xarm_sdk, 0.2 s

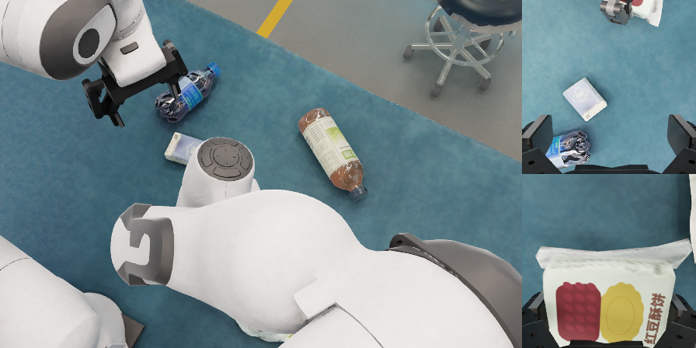R 209 149 64, -17 17 -97, -72 -69 0, 74. L 330 273 259, -6 -11 -99, -85 52 0, 85. Camera 30 -77 1008, 35 18 -92, 46 -89 0
right.set_servo_cartesian([209.4, 149.2, 63.5, 179.9, 13.9, -46.0])
right.set_gripper_position(737)
left.set_servo_cartesian([329.6, 273.1, 258.9, -179.8, -7.0, -121.3])
left.set_gripper_position(849)

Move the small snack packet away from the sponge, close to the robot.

right.set_servo_cartesian([196.1, 174.3, 49.8, 179.7, 14.1, -45.2])
right.set_gripper_position(338)
left.set_servo_cartesian([329.6, 273.2, 258.9, -179.8, -7.0, -121.3])
